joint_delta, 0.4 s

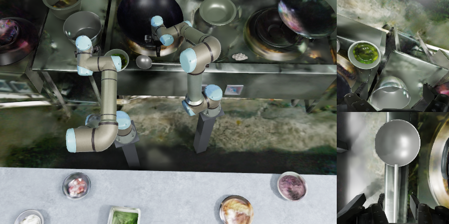R joints 100 -82 110 -117 -90 120, 469 -87 158, -1 0 -100, 95 -32 -1, 44. L joints 73 -126 112 -104 -81 -14, 377 374 444, 50 2 -87, -1 100 2, 88. Camera -880 293 1920, 44 -15 -89, -32 -95 0

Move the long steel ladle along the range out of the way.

R484513530455499486501 L500500500500500500501
